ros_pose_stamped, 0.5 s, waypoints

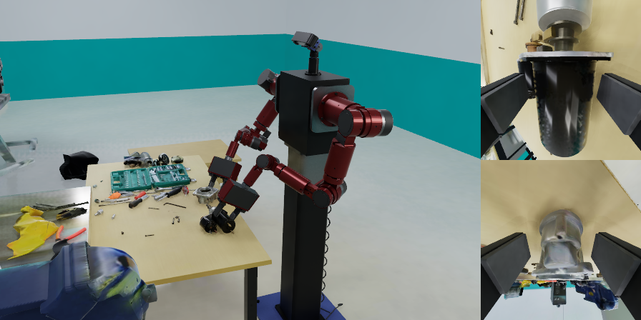R 406 -136 36, 50 28 -82, -49 87 0, 64. L 463 163 52, 56 -12 -82, -82 -18 -54, 73. Camera 941 1681 872, -32 -88 -34, -94 34 0
right_pose: {position: {x: 0.4062, y: -0.1364, z: 0.0356}, orientation: {x: -0.239, y: 0.923, z: 0.077, w: 0.291}}
right_gripper: {position: 0.0643}
left_pose: {position: {x: 0.4634, y: 0.1632, z: 0.0520}, orientation: {x: -0.722, y: 0.623, z: -0.263, w: 0.147}}
left_gripper: {position: 0.0728}

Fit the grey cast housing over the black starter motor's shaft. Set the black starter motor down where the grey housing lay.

right_pose: {position: {x: 0.4128, y: -0.1320, z: 0.0243}, orientation: {x: -0.241, y: 0.923, z: 0.077, w: 0.290}}
right_gripper: {position: 0.0644}
left_pose: {position: {x: 0.4703, y: 0.1601, z: 0.0388}, orientation: {x: -0.724, y: 0.621, z: -0.263, w: 0.144}}
left_gripper: {position: 0.0719}
